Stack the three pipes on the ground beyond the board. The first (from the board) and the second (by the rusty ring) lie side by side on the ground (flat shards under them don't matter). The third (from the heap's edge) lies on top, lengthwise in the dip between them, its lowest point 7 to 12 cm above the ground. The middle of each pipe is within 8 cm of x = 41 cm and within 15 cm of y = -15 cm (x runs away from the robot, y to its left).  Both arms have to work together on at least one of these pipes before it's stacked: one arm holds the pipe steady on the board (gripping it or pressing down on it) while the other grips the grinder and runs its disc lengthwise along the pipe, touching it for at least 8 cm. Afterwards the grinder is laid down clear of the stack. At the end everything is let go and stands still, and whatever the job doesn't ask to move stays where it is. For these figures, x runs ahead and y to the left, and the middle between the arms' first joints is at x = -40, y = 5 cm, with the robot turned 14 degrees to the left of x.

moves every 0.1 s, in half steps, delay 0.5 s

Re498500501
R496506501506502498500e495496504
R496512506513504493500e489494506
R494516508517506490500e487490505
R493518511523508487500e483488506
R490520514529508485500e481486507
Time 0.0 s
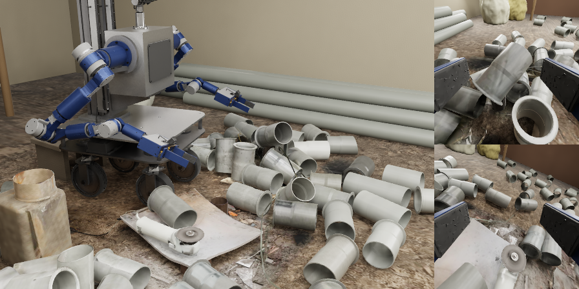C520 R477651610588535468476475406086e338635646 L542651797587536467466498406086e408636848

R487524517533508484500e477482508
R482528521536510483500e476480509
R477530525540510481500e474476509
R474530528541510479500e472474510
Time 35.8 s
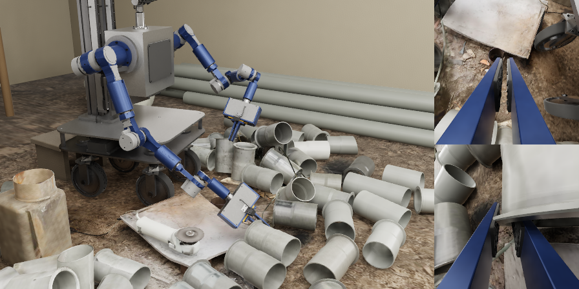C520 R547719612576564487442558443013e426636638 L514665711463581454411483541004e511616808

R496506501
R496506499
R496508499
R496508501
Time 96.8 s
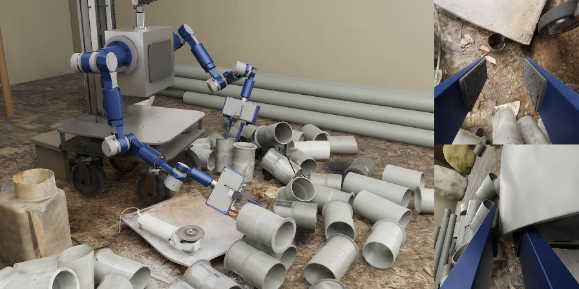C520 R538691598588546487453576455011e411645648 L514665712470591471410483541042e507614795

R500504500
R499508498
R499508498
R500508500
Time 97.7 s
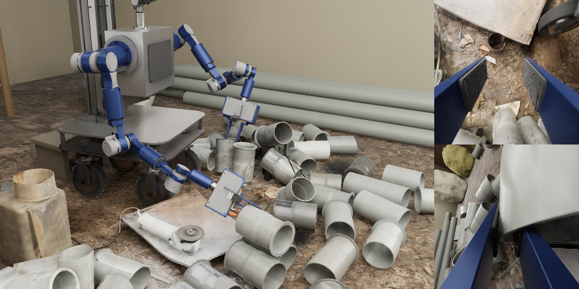C520 R538693598588546486453577457012e411645648 L514665712470591471410483541042e507614795

R500510500
R500500500
R500500500
R498504501
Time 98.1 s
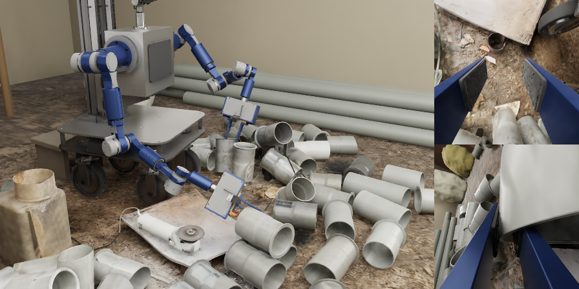C520 R538695598588546486453577457012e411645647 L514665712470591471410483541042e507614795

hold
R500502500500500500532
R501502502500500500532
R500500500502500499516
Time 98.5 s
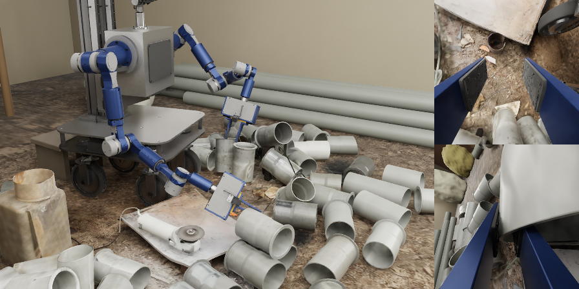C520 R538696598588546486453577457012e411645647 L514665712470591471410483541042e507614795

hold
hold
hold
R474484505
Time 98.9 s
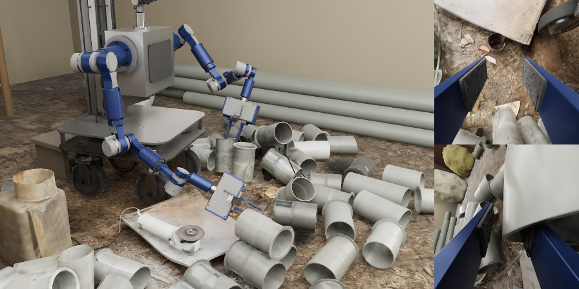C520 R538696597588545486453577457035e411645647 L514665712470591471410483541042e507614795

R448470508
R438462510
R436458512
R444444509
R448442510
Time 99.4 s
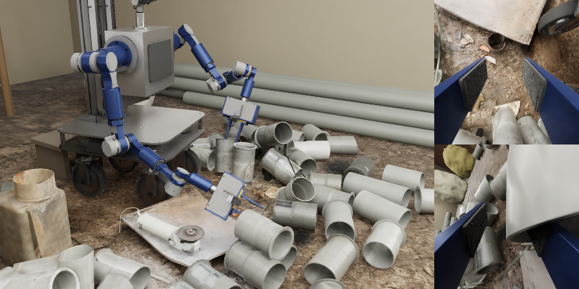C520 R537695598588545486454577457043e409646648 L514665712470591471410483541042e507614795

R454438508
R458436507
R476464504
R494492502
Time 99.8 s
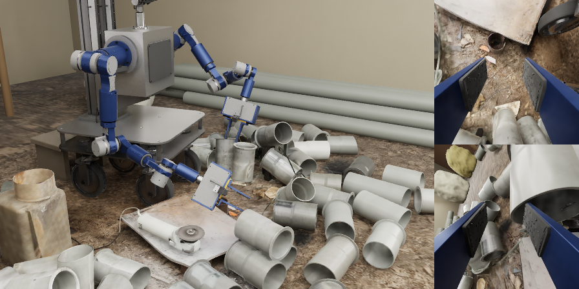C520 R524685599588545486454577457043e399648653 L514665712470591471410483541042e507614795

hold
hold
hold
hold
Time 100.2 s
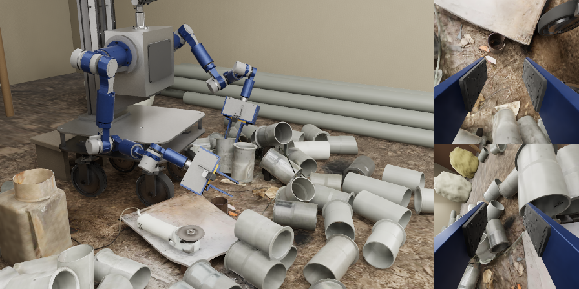C520 R516672601588545486454577457043e393649657 L514665712470591471410483541042e507614795

hold
hold
hold
hold
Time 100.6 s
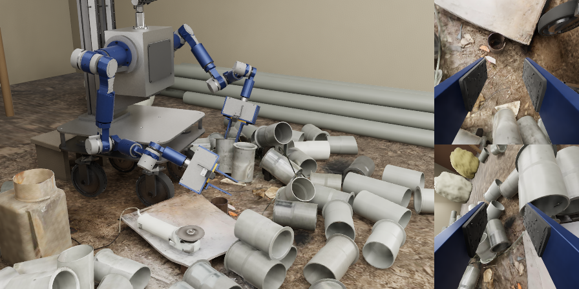C520 R515672601588545486454577457043e392649657 L514665712470591471410483541042e507614795

hold
hold
hold
hold
